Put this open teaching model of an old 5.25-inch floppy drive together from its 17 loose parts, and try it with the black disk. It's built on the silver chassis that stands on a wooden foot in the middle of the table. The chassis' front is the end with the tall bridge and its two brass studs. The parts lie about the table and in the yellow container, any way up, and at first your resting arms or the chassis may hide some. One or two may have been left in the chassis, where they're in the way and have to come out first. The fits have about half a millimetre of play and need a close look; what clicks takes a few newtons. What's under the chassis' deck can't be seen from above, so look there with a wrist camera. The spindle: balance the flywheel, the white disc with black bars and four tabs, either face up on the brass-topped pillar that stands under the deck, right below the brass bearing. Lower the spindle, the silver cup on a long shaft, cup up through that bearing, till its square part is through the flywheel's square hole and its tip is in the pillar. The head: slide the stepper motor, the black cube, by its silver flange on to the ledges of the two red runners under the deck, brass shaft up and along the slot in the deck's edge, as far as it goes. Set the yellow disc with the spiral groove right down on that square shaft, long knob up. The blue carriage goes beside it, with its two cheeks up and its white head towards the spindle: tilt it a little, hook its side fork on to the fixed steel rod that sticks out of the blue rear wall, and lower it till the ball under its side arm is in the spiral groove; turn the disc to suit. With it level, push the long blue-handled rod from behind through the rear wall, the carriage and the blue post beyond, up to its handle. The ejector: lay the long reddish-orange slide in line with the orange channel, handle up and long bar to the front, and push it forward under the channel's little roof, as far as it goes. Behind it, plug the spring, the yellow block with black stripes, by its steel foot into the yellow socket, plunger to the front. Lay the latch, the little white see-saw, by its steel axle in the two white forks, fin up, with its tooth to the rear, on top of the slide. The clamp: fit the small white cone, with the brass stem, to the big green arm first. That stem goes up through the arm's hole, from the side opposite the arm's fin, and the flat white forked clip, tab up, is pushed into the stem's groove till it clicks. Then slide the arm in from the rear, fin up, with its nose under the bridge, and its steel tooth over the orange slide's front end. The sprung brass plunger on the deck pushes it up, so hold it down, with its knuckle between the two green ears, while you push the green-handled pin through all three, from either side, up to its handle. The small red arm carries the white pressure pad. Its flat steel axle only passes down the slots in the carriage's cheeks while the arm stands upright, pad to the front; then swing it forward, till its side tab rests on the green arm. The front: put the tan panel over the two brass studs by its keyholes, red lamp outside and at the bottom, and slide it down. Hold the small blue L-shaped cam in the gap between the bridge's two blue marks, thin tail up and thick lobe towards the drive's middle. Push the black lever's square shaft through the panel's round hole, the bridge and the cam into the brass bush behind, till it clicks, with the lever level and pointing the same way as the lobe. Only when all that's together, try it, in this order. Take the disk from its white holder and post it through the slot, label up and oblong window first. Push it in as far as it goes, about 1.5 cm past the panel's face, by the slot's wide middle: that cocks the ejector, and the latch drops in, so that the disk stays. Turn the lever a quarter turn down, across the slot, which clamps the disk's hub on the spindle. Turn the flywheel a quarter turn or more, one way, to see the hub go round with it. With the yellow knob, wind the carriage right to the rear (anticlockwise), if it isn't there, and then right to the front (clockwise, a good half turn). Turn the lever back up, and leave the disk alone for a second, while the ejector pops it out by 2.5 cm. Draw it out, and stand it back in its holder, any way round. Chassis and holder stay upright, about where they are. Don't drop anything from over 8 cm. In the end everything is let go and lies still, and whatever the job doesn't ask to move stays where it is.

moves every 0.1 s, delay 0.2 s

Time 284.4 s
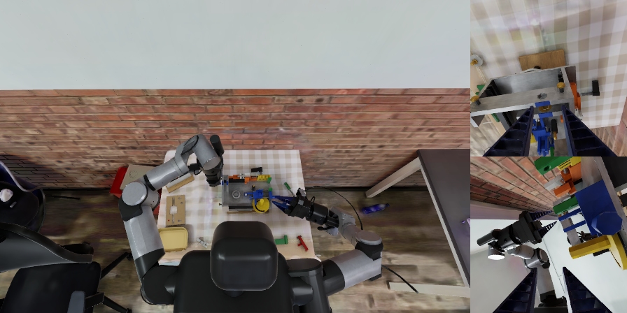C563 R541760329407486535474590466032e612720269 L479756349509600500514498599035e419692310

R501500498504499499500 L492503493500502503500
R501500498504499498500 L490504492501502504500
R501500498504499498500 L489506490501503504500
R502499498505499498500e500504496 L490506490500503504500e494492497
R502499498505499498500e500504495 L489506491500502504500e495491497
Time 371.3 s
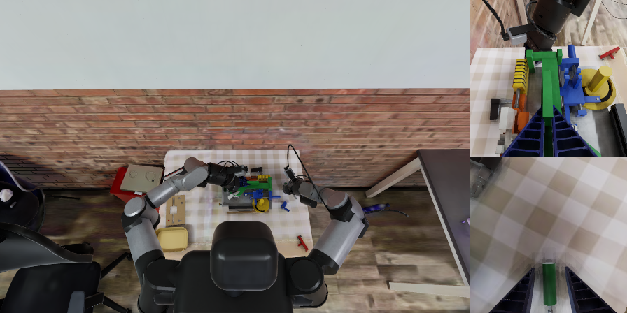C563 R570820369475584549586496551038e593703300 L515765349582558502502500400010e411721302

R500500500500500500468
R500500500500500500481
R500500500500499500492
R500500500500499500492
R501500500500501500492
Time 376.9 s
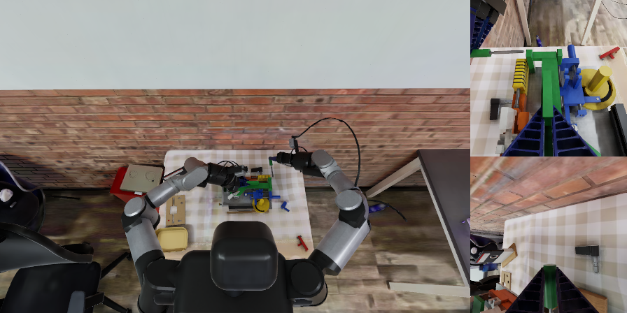C563 R541772386435560546570571508015e594695300 L515765349582558502502500400010e411721302

R498499503498502503490
R498498504499502503490
R498500503499502503490
R497500502499502503490
R497500501499503503490
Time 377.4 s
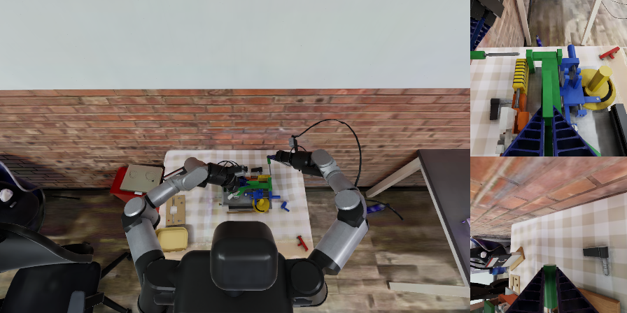C563 R539771388433557547566575504015e594697300 L515765349582558502502500400010e411721302

R499500499
R501500496
R503500496
R502500496
R501500496
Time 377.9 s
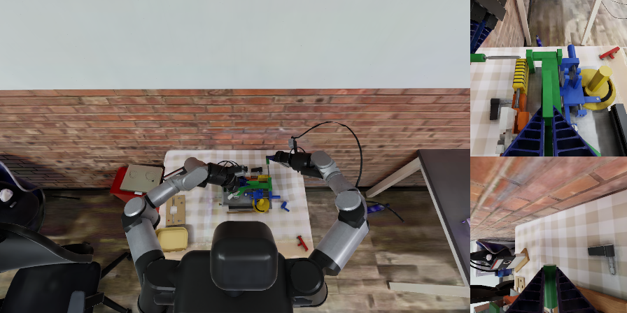C563 R538771387432556548564576502015e595697300 L515765349582558502502500400010e411721302

R501500497
R502500498
R502500500
R502500501
R502501501
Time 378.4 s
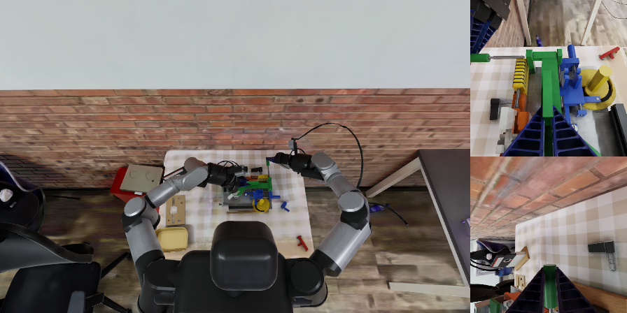C563 R538771385432556548564577502015e596696299 L515765349582558502502500400010e411721302

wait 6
R500500499499500500504
hold
R500499499
R500499498
R500499497
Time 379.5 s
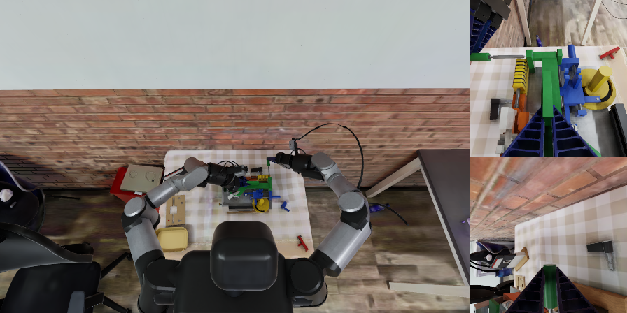C563 R538771385432556548564577501015e596696298 L515765349582558502502500400010e411721302

R500500496
R499500496
R500500496
R500500496
R500500497
R499501497
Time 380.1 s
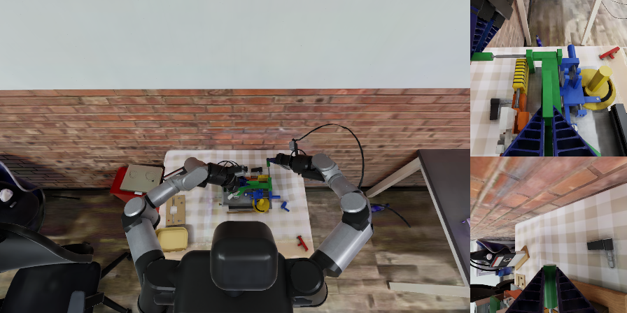C563 R539771384432556548564577501015e597695298 L515765349582558502502500400010e411721302

R500500498
hold
hold
R500500497
R500500495
R500500496
